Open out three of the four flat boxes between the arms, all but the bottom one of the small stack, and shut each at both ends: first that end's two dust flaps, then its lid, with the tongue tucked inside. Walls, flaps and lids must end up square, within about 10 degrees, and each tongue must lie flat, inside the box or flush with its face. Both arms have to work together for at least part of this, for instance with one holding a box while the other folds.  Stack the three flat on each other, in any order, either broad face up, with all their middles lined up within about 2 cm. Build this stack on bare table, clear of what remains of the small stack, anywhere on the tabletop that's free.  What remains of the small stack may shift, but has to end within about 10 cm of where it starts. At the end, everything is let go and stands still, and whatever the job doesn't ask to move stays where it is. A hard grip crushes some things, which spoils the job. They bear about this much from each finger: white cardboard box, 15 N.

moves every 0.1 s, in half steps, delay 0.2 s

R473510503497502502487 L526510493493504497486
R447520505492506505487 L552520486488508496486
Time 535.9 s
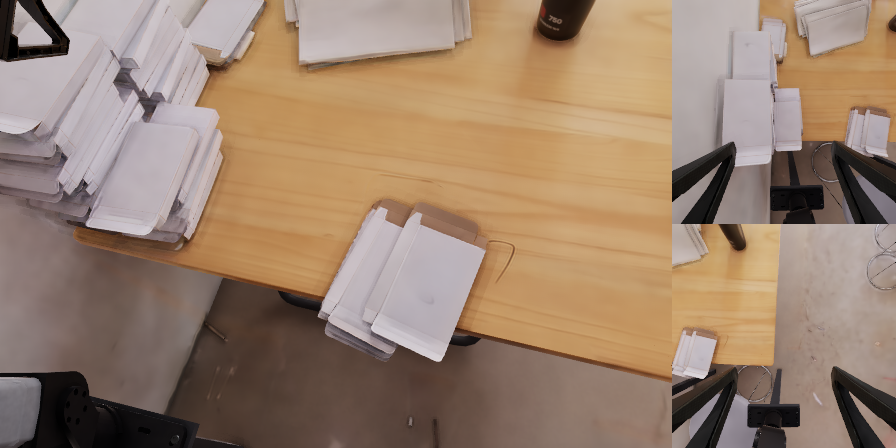C562 R597561289509588546598501479098 L424560330511589544597501475098

R427530508491508508480 L573530480484508494480
R425530505493514507486 L577536480484504494486
R428530503494518506493 L576536478484500494493
R454514503499518503500 L551526487490494495500
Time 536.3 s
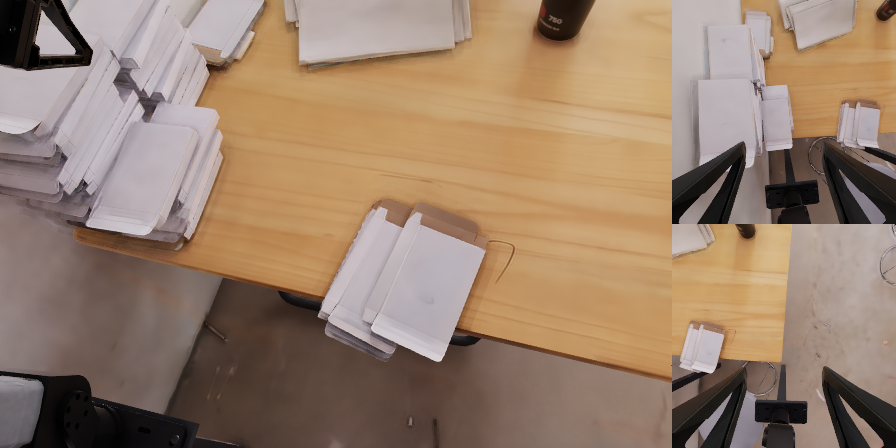C562 R585567291504592540598504482073 L434564327516591537594496467072

R456514505502518503485 L550526490491494496486
R448520507502518503485 L557530490491496496486
R433530507500516504493 L571538486488498496493
R455520507502516503500 L550530490491496496500
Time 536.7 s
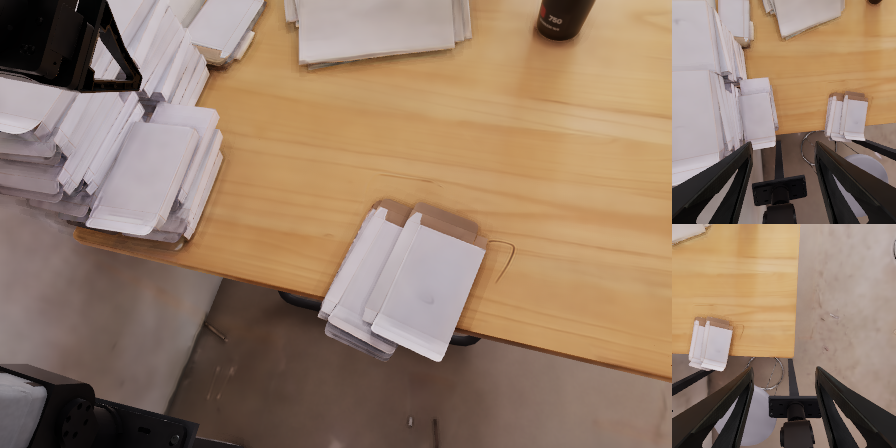C562 R577571291504593536597505478062 L443568325519593531593493465061

R458522508500516504486 L550532490492494495486
R450530510499516503486 L556536488492496495486
R435542513496514505494 L569544482490498495493
R454536510497514502500 L549534488491496496500
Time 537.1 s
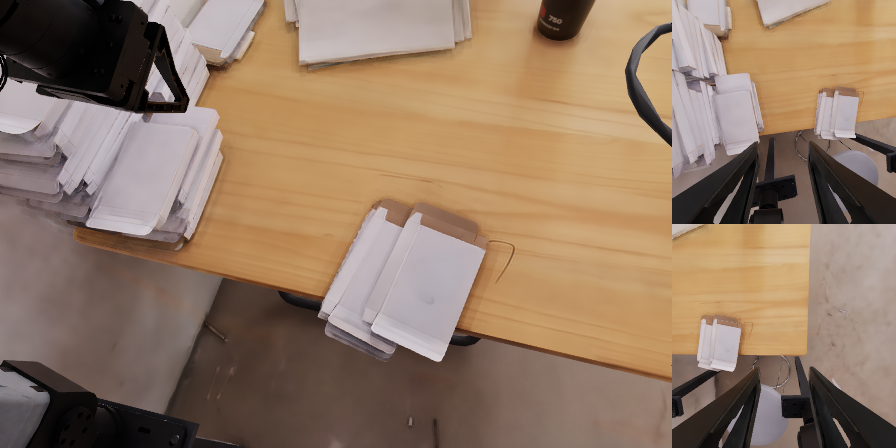C562 R566576292503594535596507474045 L454574322522594525592489462045

R457538511497514502486 L547536489490496495486
R451542512498514504486 L555540489490498495486
R439552512496512505493 L568552483487502494493
R458542508495512503500 L551542484488500496500
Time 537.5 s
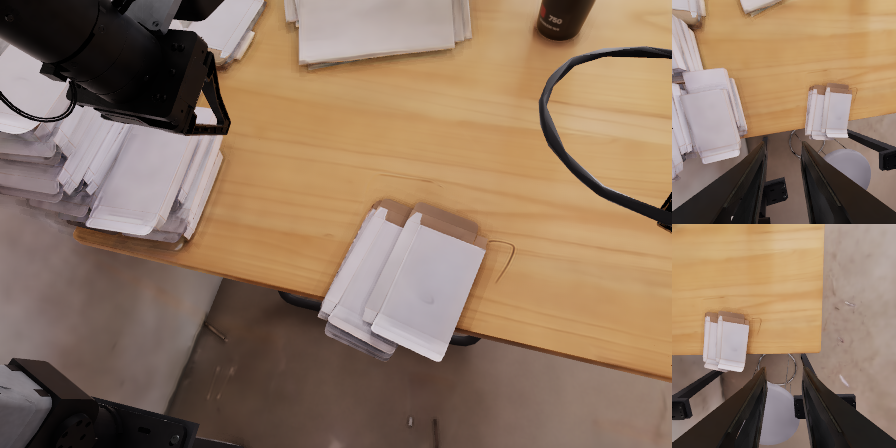C562 R558582293502595532596508471035 L462580320523595521591486462034

R459544507495512503486 L550542482487500494486
R454548510498512504486 L556544484489500493486
R443562510496512505493 L567558479486502492493
R459548507495510503500 L549548481485500495500
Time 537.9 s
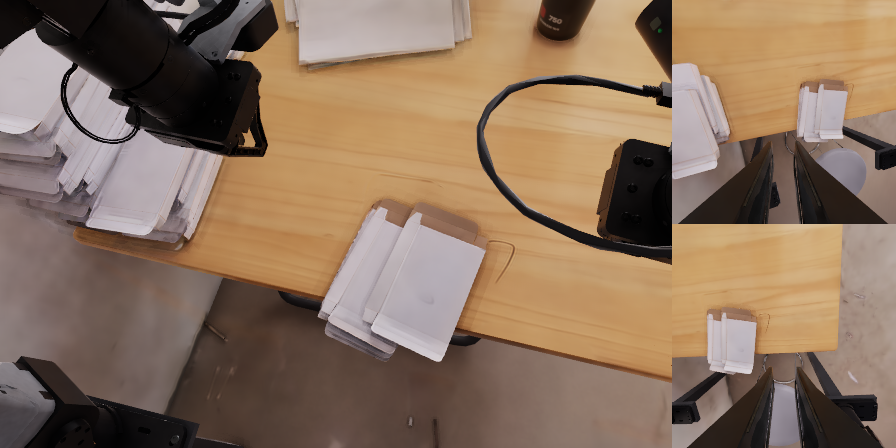C562 R549590294500596529594509468021 L470587318525596516590483460020

R464550506495512503489 L547548480485500495489
R458554508496510505489 L550550482487502491489
R449570506494510506500 L560564479486504492500
R461554501493508504500 L543552478485502495500
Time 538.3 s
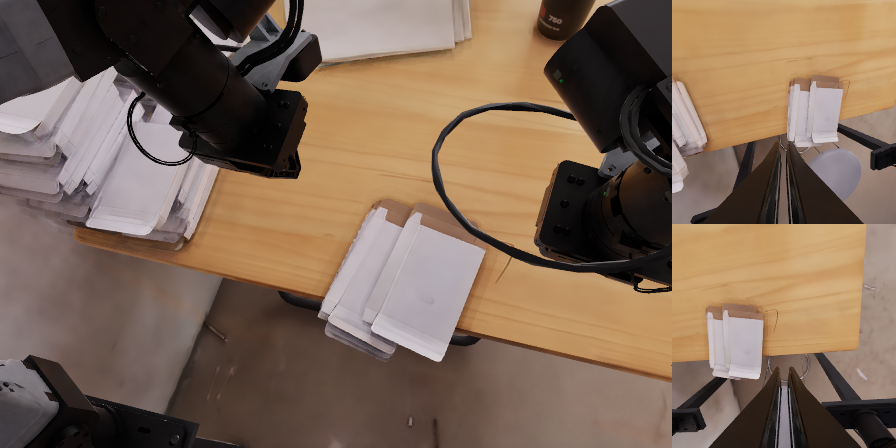C562 R542598296500597526593510465007 L478595317527596510589479459006

R464556499492508505496 L541554479485502495496
R457560503494508506500 L545556481487502494500
R453572501493508507500 L548566479484504494500
R465560496492506505500 L538556478483504496500
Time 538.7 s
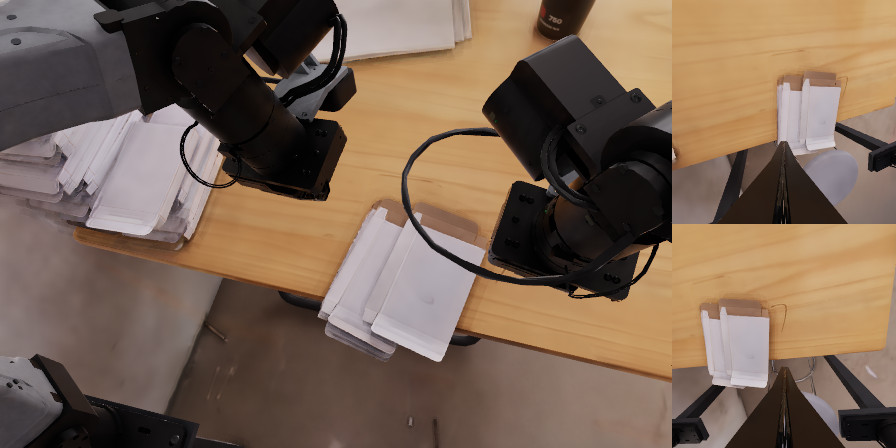C562 R536608297499597524592511461000 L485604315530595505587475458000

R476540496492506505500 L530548481486502497500
R480526498494506506500 L530540483490502495500
R481524500497504507500 L527540483490502495500
R483522499496504505500 L520536483489502498500
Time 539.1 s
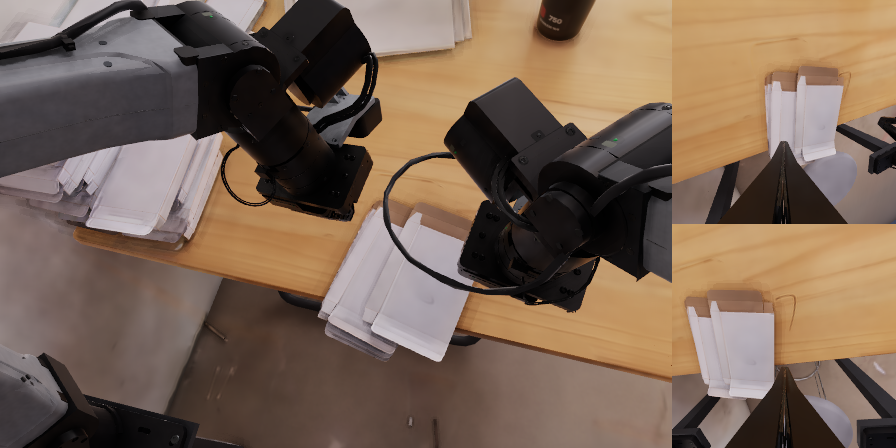C562 R531617297497598520590511458000 L491614313531595498585471457000

R486520497496502505500 L519530485491502496500
R485518498 L518524487492502498500
R487514499498502504500 L518522487492502498500
R487514499 L516522488493502497500
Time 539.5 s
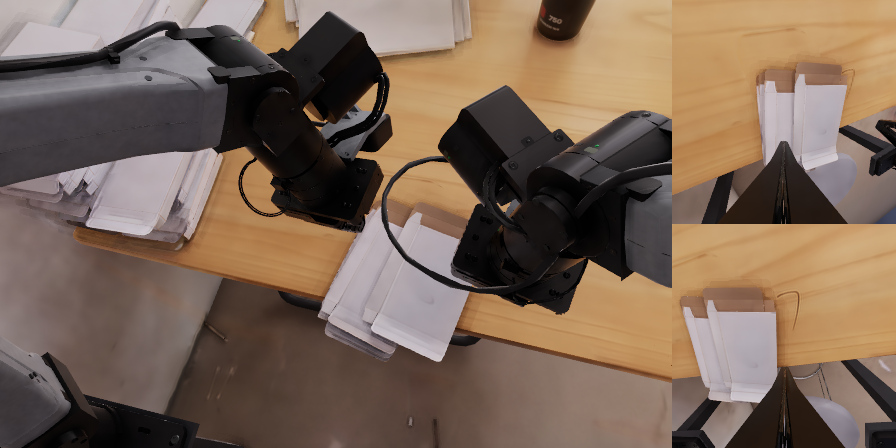C562 R530619297496598519589512457000 L493619313532595495585469457000

R487516499 L517520489495500496500
R487516499498502504500 L516520488493500497500
R489512498 L513516487494500499500
R489510498 L509512487494500499500
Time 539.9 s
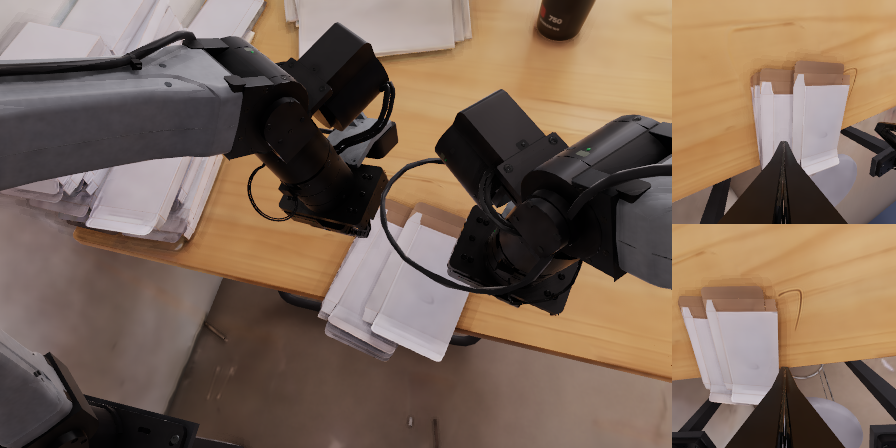C562 R529621297496598518589512456000 L495621312533594493584468457000

R490508499 L508506490
R492508498 L508504490
R492506498 L509504492
R492506498 L509504492
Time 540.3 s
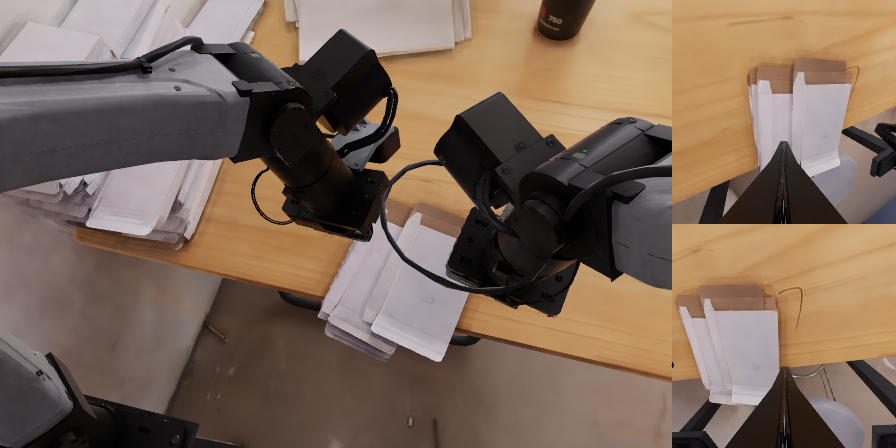C562 R529621297495598517589512455000 L495623312533594492584468457000

R493506500 L506504494
R497504499 L504504495
hold
hold
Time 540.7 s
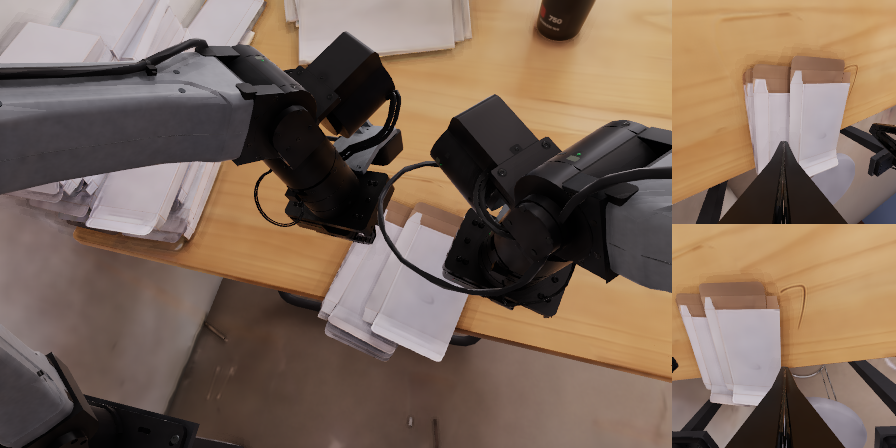C562 R528622297494598517588513455000 L496623311533594491584466457000

hold
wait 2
R499512498 L494510499
R500524496 L490520499
R499534491 L488528496
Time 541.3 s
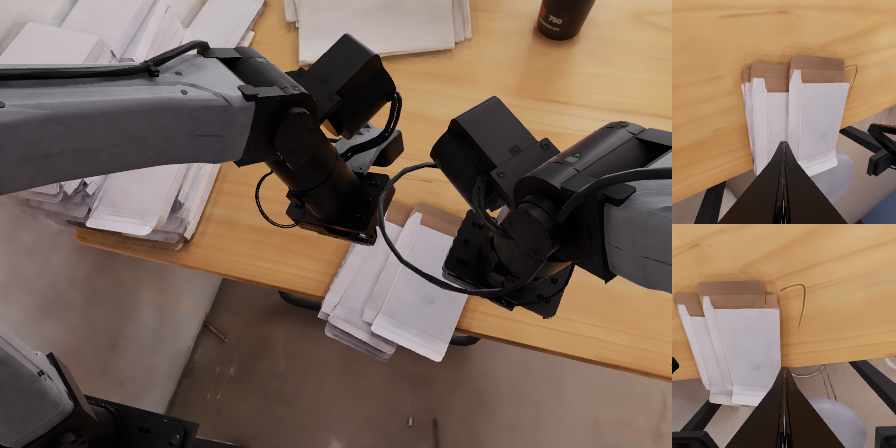C562 R528622297494598517588513455000 L496623311534594491584466457000

R501534490 L488528500
R502530492498498497500 L489526502
R502524496 L489522502
R502518499 L492514503
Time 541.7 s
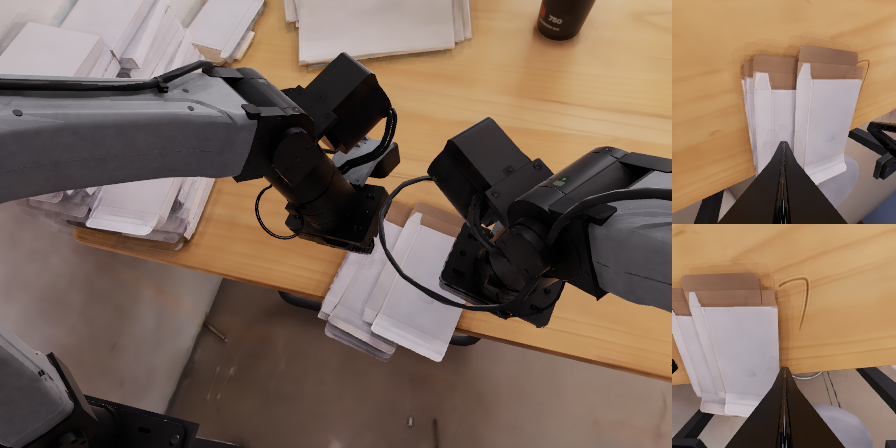C562 R528627296494598517588514455000 L495628310534594491584466457000

R502516499 L495512503
R502516499 L497512507
R502514499 L496510505
R503514501 L496512505
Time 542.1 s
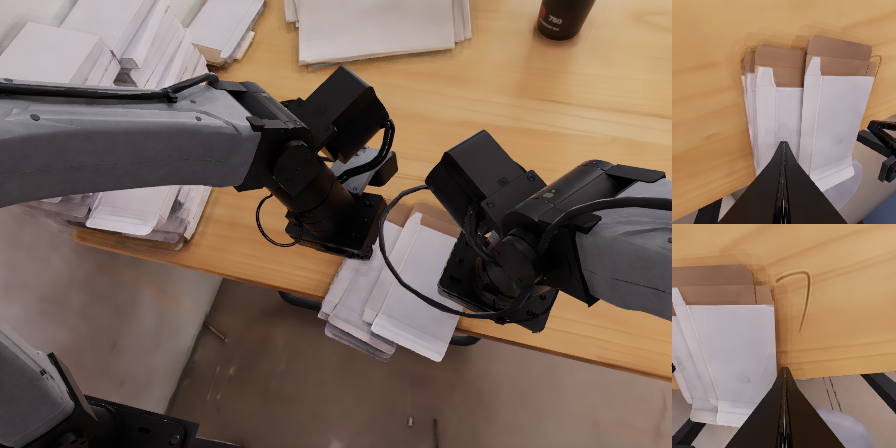C562 R528631296494598517589513456000 L495631309533594491584466458000

R503512501 L496512505
R503510501 L496510505
R504506500 L494506506
L494502506
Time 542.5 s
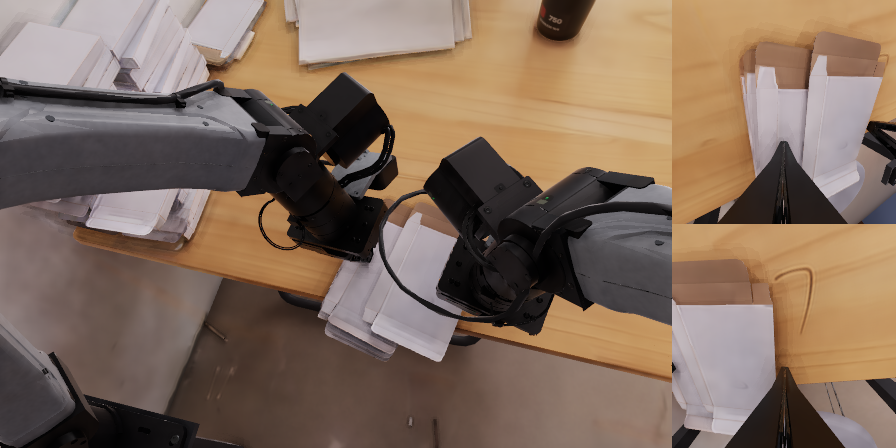C562 R528632295494598517589513456000 L495633309534594491584466457000

L496500505
L496500505
L496500505
L496500505
L498500504
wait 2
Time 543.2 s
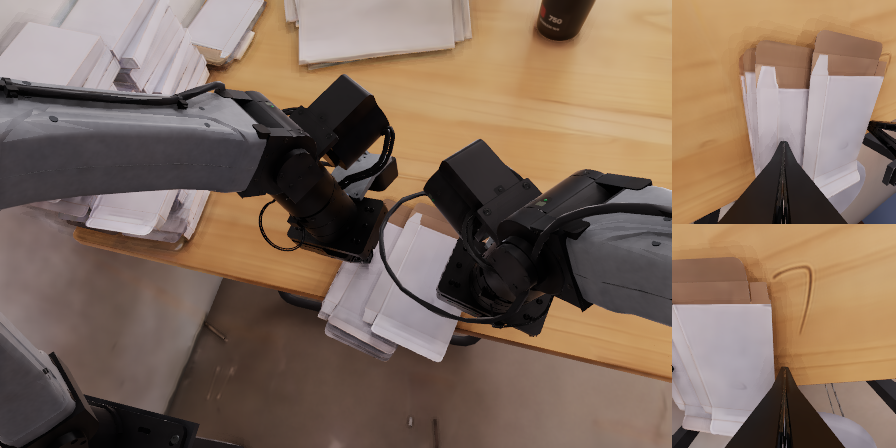C562 R528633295494598517589513456000 L495633309533594491584466457000

hold
hold
hold
R492500505
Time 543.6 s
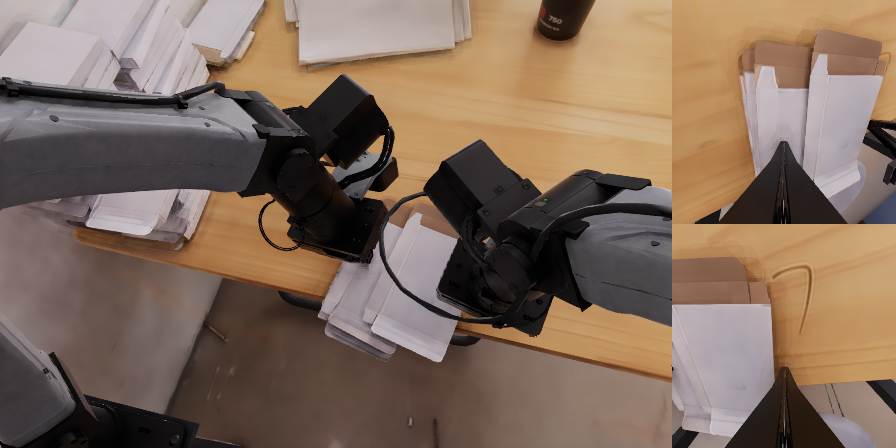C562 R528633295495598517589512456000 L494633309534594490583466457000

R482500509
R474498514
R465488522
R460480530506502506500
R460480530505504504500
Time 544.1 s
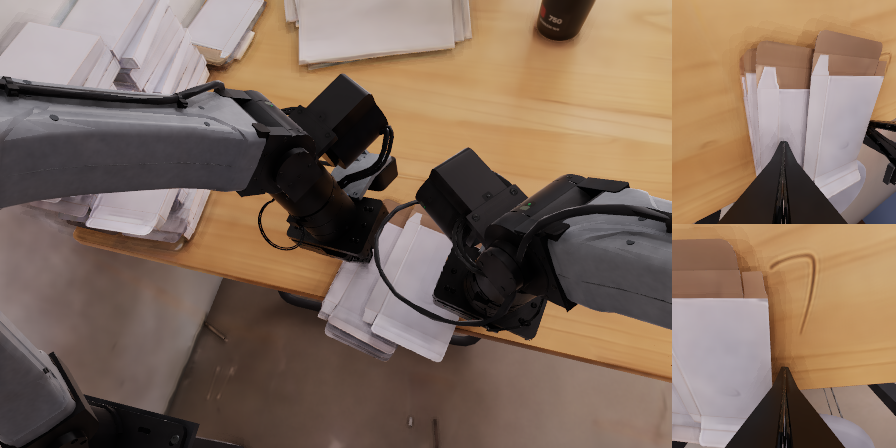C562 R527635295496599515590510457000 L494633309534594491583466457000

R464482525502504503500
R466484524
R466482521503504505500
R466482521505504504500
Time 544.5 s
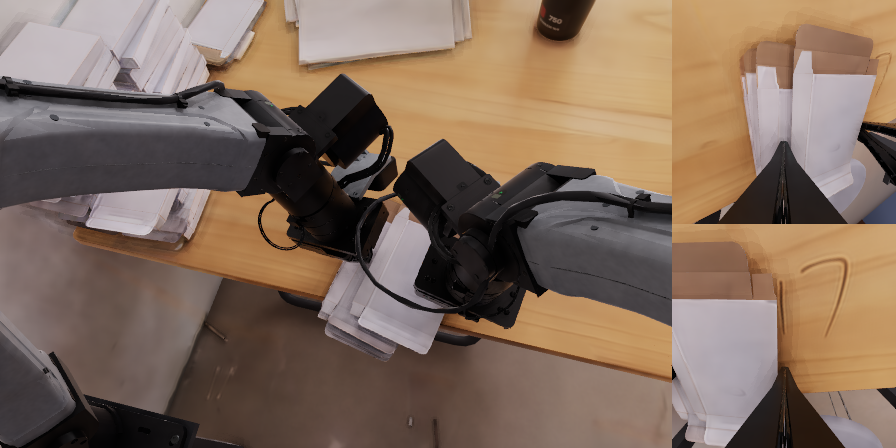C562 R522635298496599515590510457000 L494633309534594491583466457000

R468480520505502504500
R468478520504502507500
R466476521505502508500
R465470520506502510500
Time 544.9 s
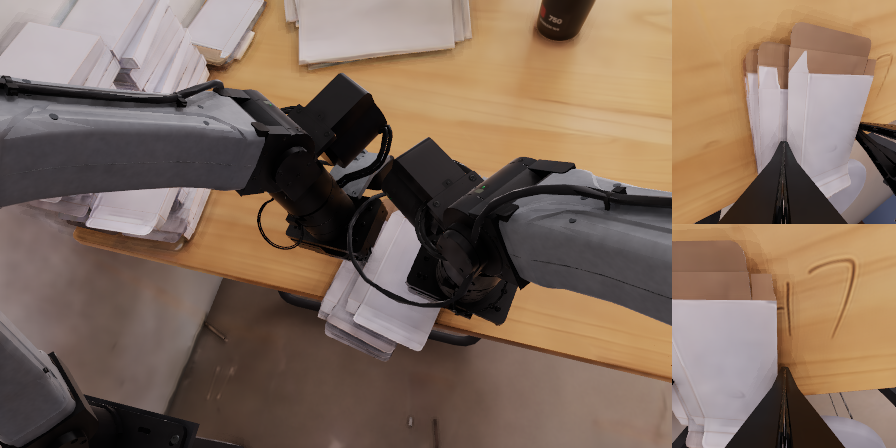C562 R522636298499599514590507456000 L494633310533594491584466457000

R465466520506502510500
R465462520506502510500
R466460521507500512500
R466460521507500512500
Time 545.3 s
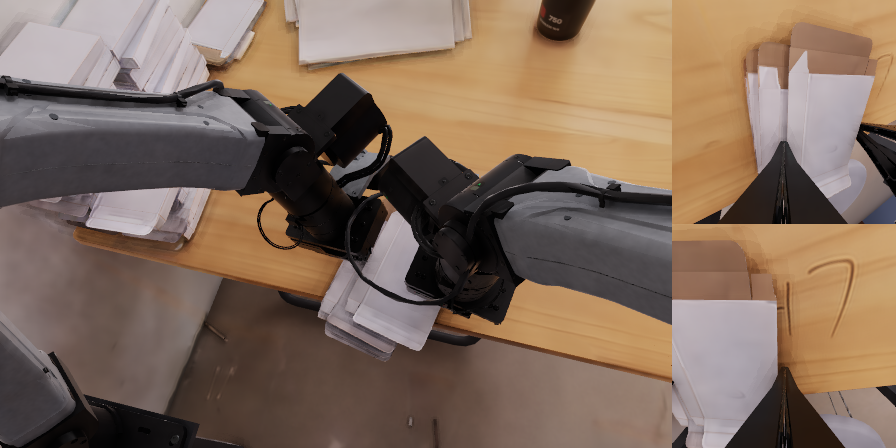C562 R521635298500599514589506456000 L494633310533594491584466457000

R466460521507500512500
R466460521507500512500
R466462521507500512500
R466464521507500512500
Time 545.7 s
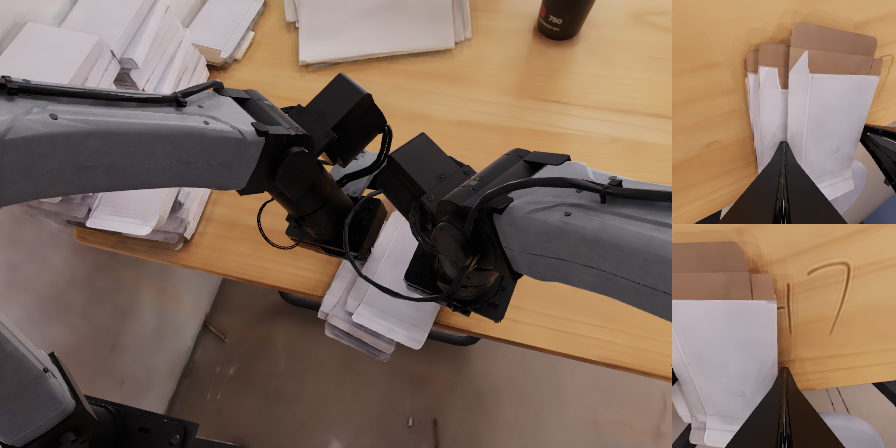C562 R521634298500599513589506456000 L494633310533594491584466457000

R465464520509500514500
R465466520509500514500
R467466519509500514500
R469468518507500512500
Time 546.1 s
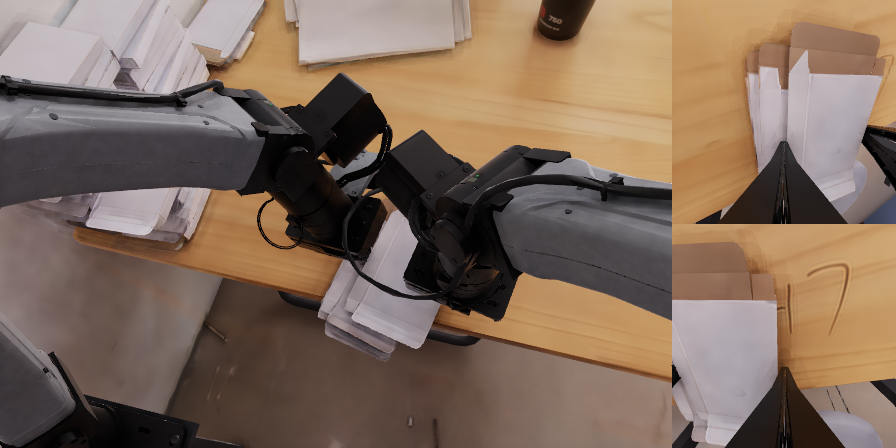C562 R521634299500599513590506456000 L494633310533594491584467457000

R474474514506500510500 L504500495
R479480511505500511500 L505500492
R481484507504500510500 L507498489495504496500
R483486506503500508500 L509498487495504496500
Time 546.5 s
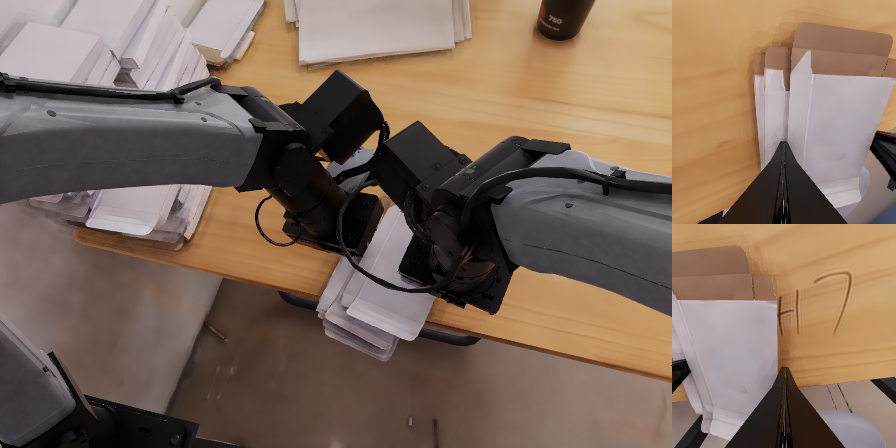C562 R520631300499599515589507456000 L493633311532595493585468458000

R483486506503500508500 L509498487495504496500
R486488504503500508500 L510498486495504496500
R486490504503500508500 L510498486495504496500
R486490504503500508500 L510498486495504496500
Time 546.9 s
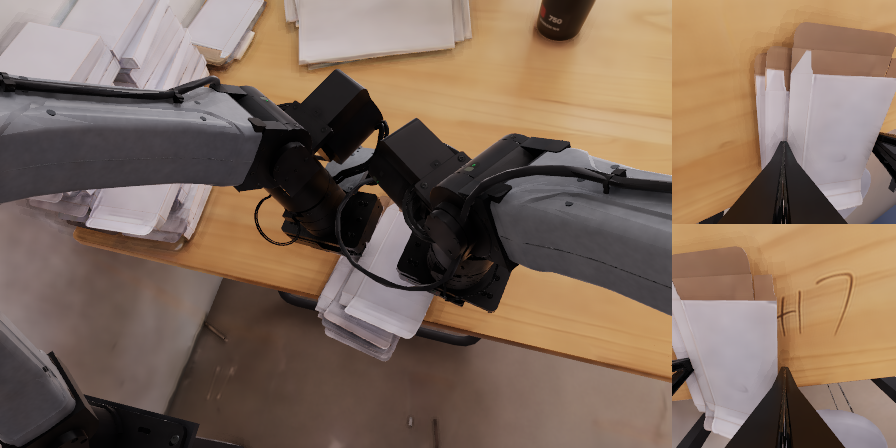C562 R519631300499599515589508455000 L492633312531595494585469458000

R486490504503500508500 L510498486495504496500
R486490504503500508500 L510498486495504496500
R486490504503500508500 L510498486495504496500
R486490504503500508500 L510498486495504496500
R486490504503500508500 L510498486495504496500
R488490503503500508500 L510498486495504496500
R486490504503498508500 L510498486495504496500
R486490504503498508500 L510498486495504496500
R478496507503500508500 L510498486495504496500
R471504511503500508500 L510498486495504496500
R473502510503498508500 L510498486495504496500
R473508510502498506500 L510498486495504496500
R474512512502498506500 L511498488494504494500
R473510513502498506500 L513498487494504494500
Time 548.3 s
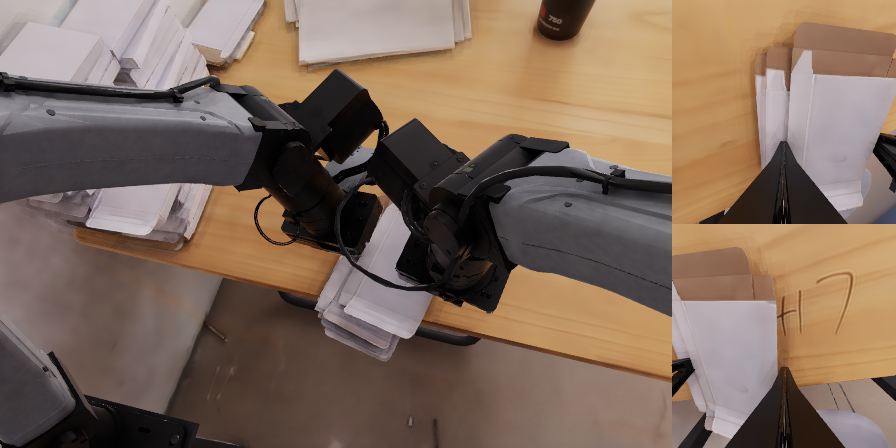C562 R519631300499599516589508455000 L492633312531595494585469458000

R474510512500498507500 L512498485494504494500
R473506510500498507500 L512498485494504494500
R475502509500498507500 L514498484494504494500
R475498509500498507500 L514498484494504494500
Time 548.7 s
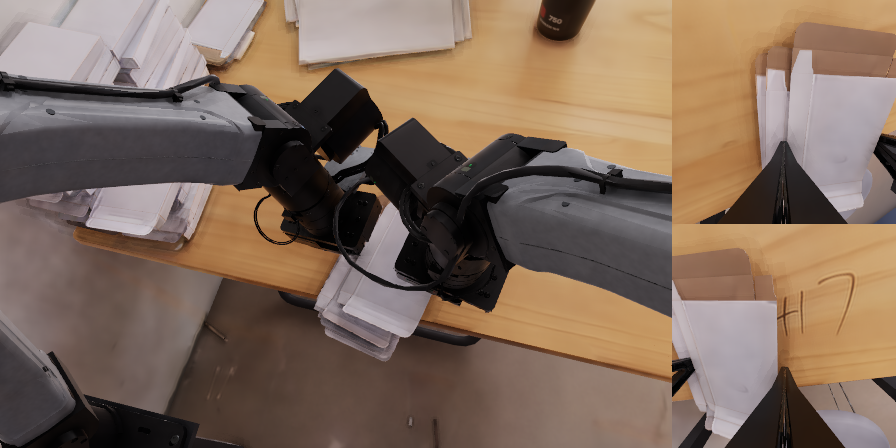C562 R519631301499599516589508455000 L492633312530595494586470458000

R477498508500498507500 L514498484494504494500
R482502505 L515498483493504493500
R498512494 L513498487496502493500
R498512494 L513498487496502493500
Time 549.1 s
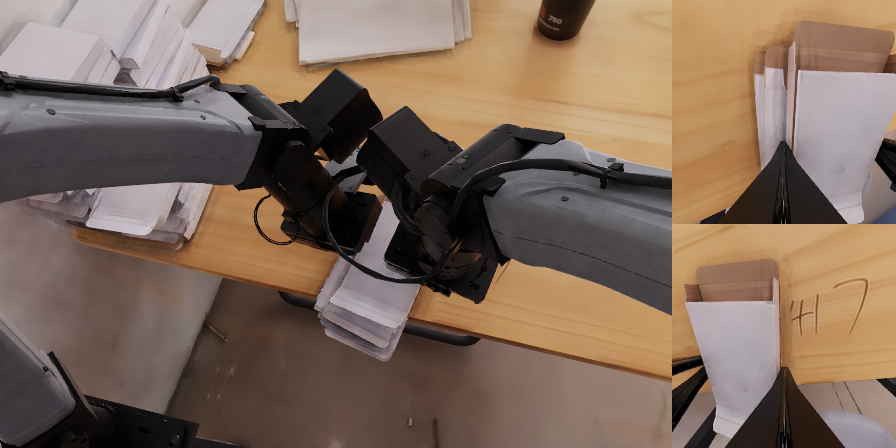C562 R515628303496598519589513456000 L492633312531595493585470458000

R498514494 L513498487496502493500
R498518494 L513498487496502493500
R498524494 L513498487496502493500
R498524494 L513498487496502493500
R500524493 L511498488496502493500
R500524493 L513498487496502493500
R500524493 L513498487496502493500
R500524493 L511498488496502493500
R500524493 L513498487496502493500
R500520493 L513498487496502493500
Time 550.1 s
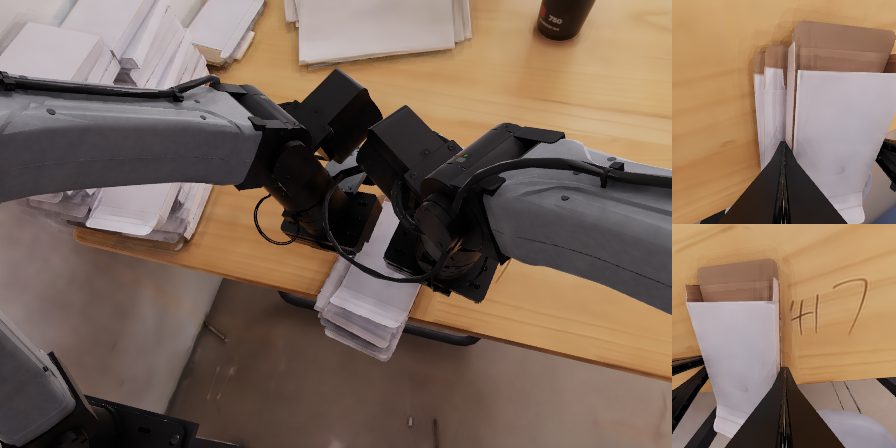C562 R516628303496598519589512456000 L492633312531595493585469458000

R500518493 L513498487496502493500
R498518494 L511498488496502493500
R498516494 L513498487496502493500
R498514494 L513498487496502493500
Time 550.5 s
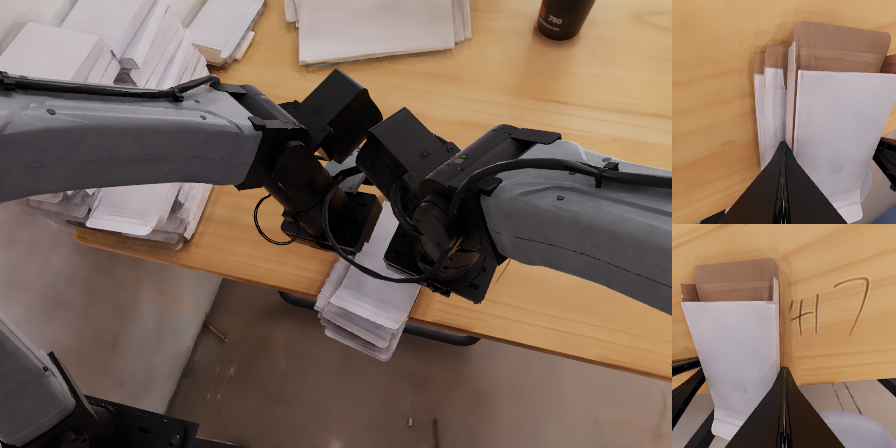C562 R516629303496598518589512456000 L492633312531595493585469458000

R498512494 L513498487496502493500
R498512494 L512500485496502493500
R498512494 L511498488496502493500
R498512494 L510498486496502493500
R498510494 L513498487496502493500
R498510494 L513498487496502493500
R498510494 L513498487496502493500
R498510494 L513498487496502493500
R498510494 L511498488496502493500
R498510494 L512498485496502493500
R508508490 L501496494496502493500
R515504486 L490494504496502493500
R522492482 L487478506496502493500
R531478478 L486460504497502495500
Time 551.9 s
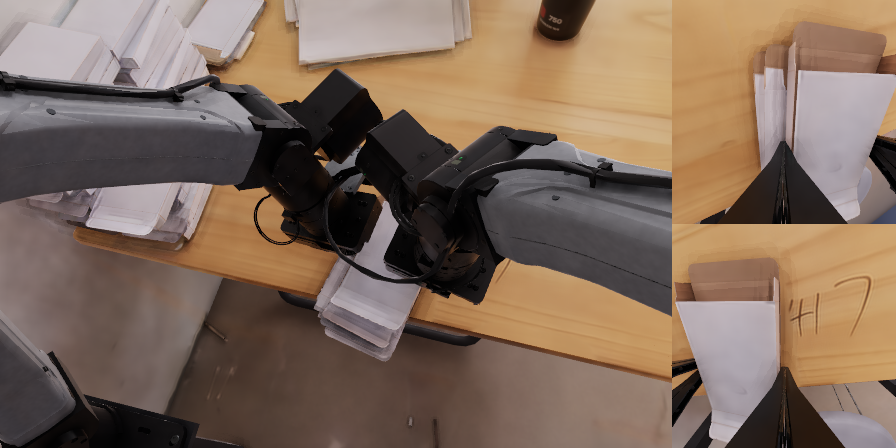C562 R515630303496598518589512456000 L492633312531595493585469458000

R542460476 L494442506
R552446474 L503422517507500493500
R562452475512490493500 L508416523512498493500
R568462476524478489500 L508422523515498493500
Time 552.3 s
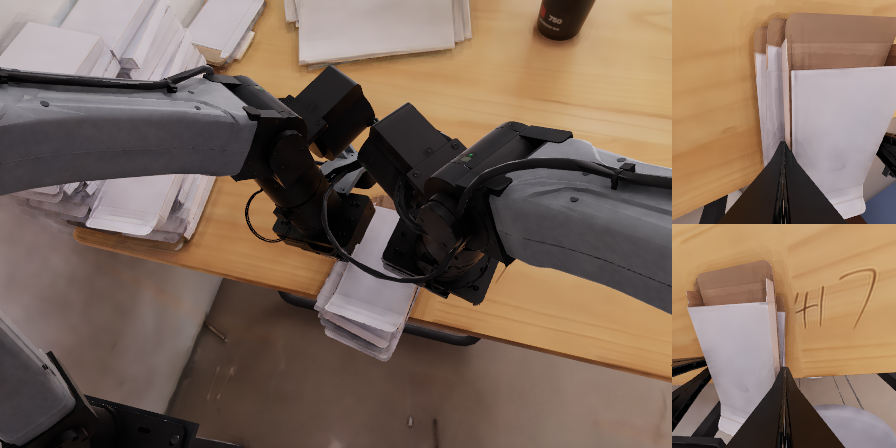C562 R514626301491598517589516456000 L490631309530594485585466459000

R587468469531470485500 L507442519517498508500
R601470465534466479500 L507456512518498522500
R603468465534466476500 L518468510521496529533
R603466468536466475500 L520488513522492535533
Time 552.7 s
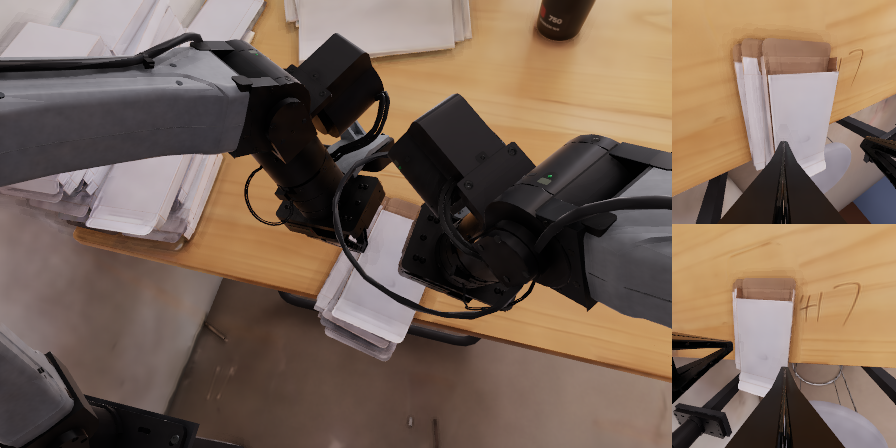C562 R516616299481594530591528470000 L494622308532593483583464456000

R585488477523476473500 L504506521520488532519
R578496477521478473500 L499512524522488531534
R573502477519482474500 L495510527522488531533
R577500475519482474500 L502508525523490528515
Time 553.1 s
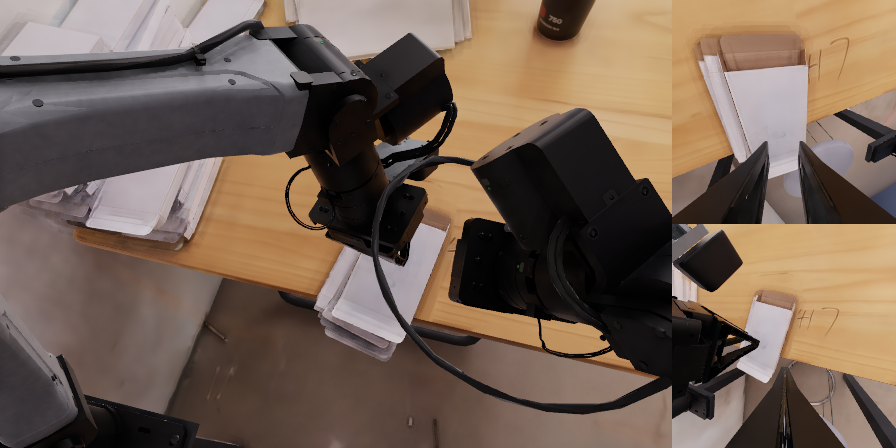C562 R522606296473586544594533492000 L501619303521597484584474452041

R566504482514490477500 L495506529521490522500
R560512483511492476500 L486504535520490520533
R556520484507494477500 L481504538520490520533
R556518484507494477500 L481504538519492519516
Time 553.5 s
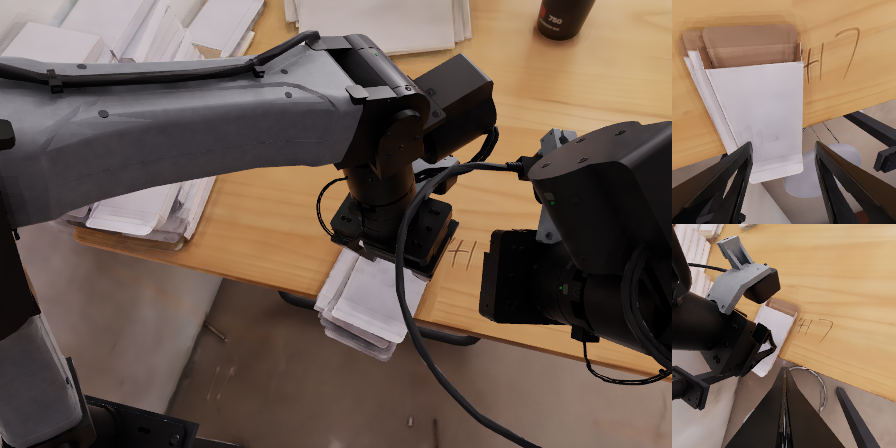C562 R525600294469580551594533506000 L504621301511598486586483451073

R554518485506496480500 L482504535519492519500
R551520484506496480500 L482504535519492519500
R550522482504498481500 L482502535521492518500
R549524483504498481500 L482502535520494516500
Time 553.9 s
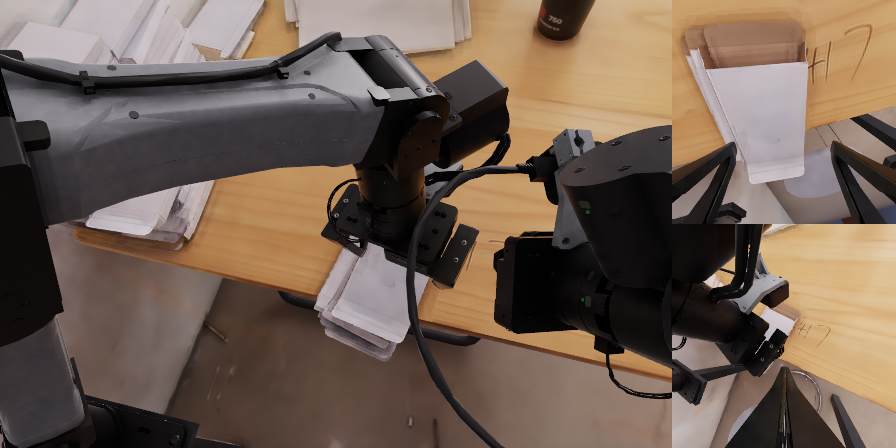C562 R527596294467576556594531514000 L504622301505599487587489452097

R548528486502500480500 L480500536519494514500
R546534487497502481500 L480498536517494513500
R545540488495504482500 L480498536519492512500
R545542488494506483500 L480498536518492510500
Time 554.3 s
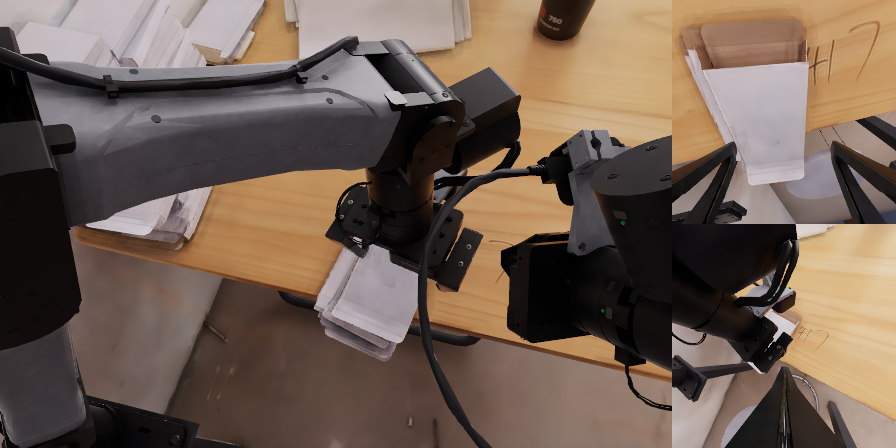C562 R527593293465574558594529519000 L504623301502599487587492451097

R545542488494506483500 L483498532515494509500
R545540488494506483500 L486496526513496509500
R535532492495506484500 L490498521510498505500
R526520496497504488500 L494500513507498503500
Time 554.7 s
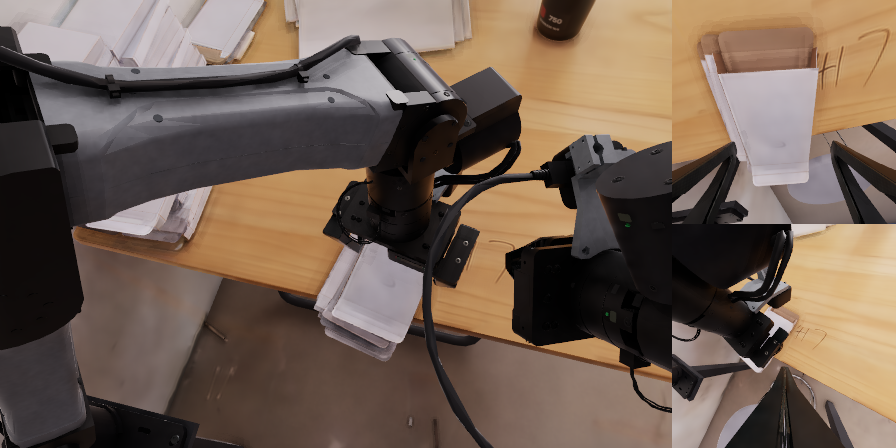C562 R529595292466575557594528519000 L503623303500600492588496453097

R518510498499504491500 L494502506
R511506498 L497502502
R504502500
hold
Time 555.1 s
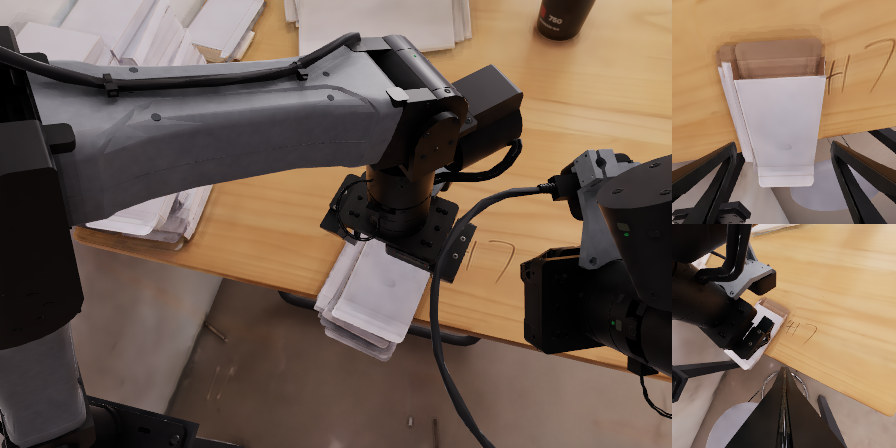C562 R532598292472577557596523517000 L502622305497600496588500453097

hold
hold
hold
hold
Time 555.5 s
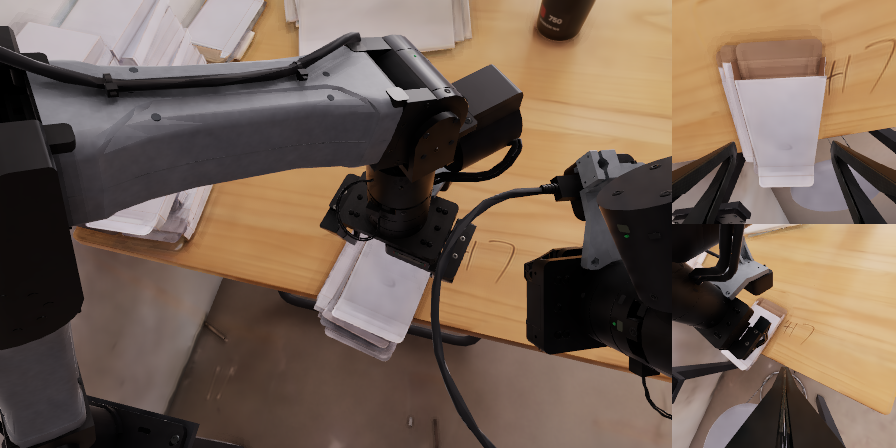C562 R533598292473578557596522516000 L502622305497600496588500453097

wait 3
R497476495511488502507 L497508495
R496452490523478502500 L496516490498496501500
R495454489523478502500 L496516490
R487454491524474501500 L497518488499494498500
R484464494521474499500 L499520487
R480464494521472499500 L497520483497496499500
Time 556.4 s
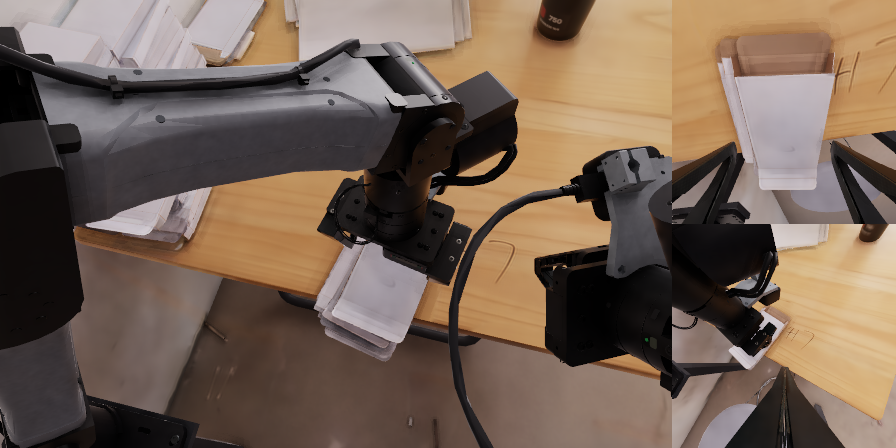C562 R533592290468571562595521524000 L501624305497600495589501455097

R482468495517476501500 L500510486
R481472496520474502500 L504508491
R479476497522474501500 L504510491
R481478496522474501500 L505512492
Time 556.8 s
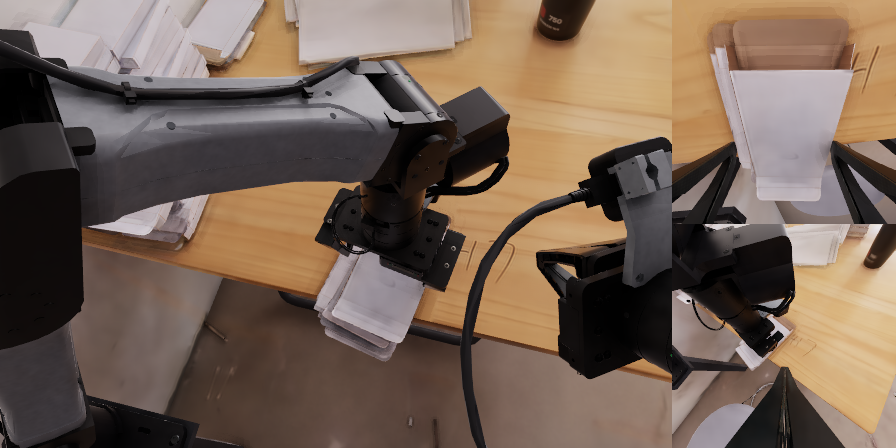C562 R532587290462565566592517536000 L500627304496600495590501457097

R485484495516476499500 L502512492
R488490496521472499500 L502516492
R490494499526468500500 L499520491
R491498496523470499500 L497520492
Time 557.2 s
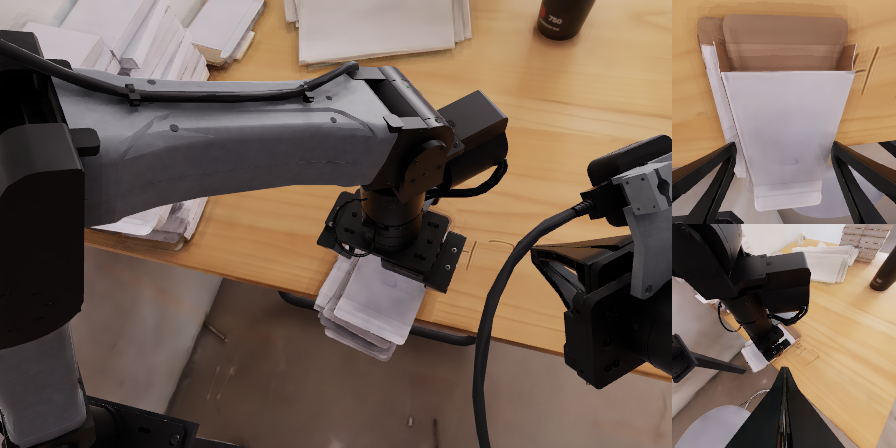C562 R530584290455558568588513547000 L501628304498600494590500457097

R489498493528464499500 L495518492
R486496492533458500500 L493518493
R485496491525466498500 L493518493
R483498487512474497500 L491516494
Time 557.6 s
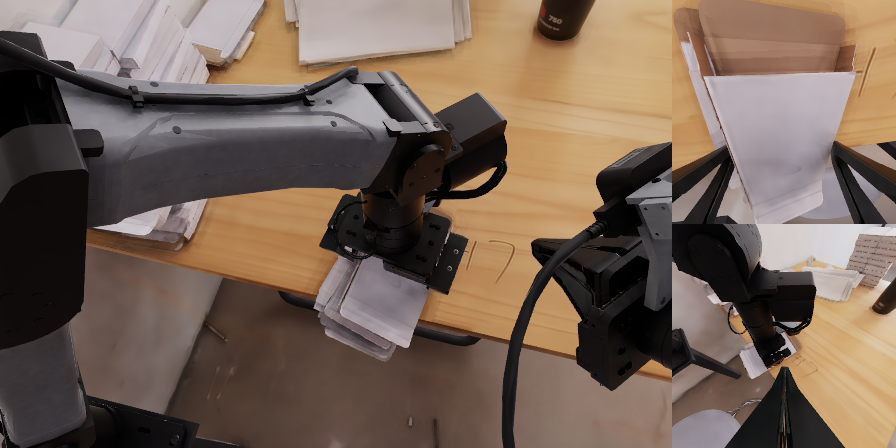C562 R530583291447548570581506558000 L502629304500600494590498457097

R484496489506482498500 L491516494502500506500
R490494495506488501500 L491516494502500506500
R492496498504492502500 L491516494502500506500
R493496497504494502500 L490514495502500506500
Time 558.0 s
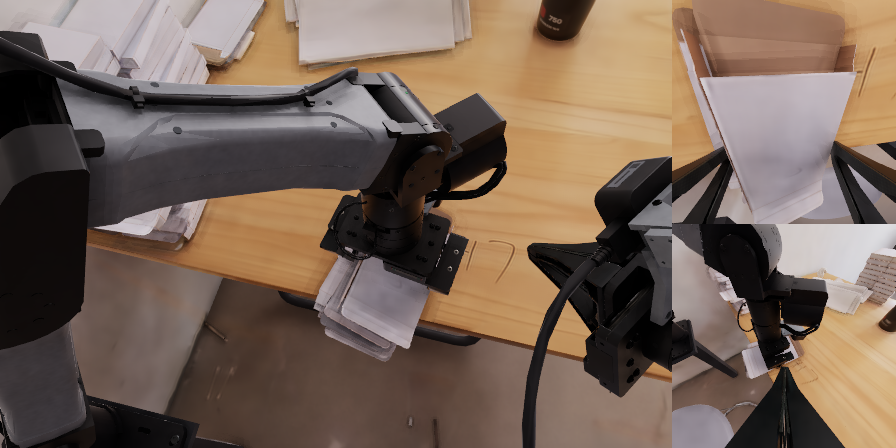C562 R529583290440544567575501566000 L502630304500600494590497457097

R494498499 L489512498502500506500
L492508498
hold
L506492501
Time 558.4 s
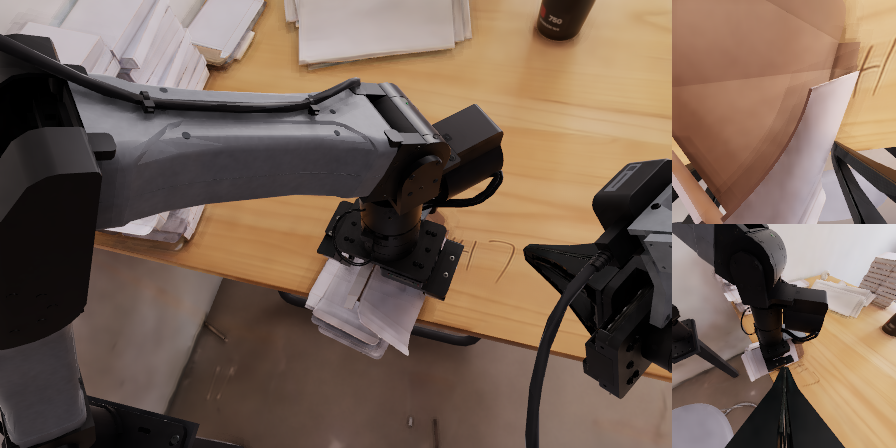C562 R528582289438542566573501568000 L500632303497600494591500458097

L507492500
L507492500
L507492500
L507492500
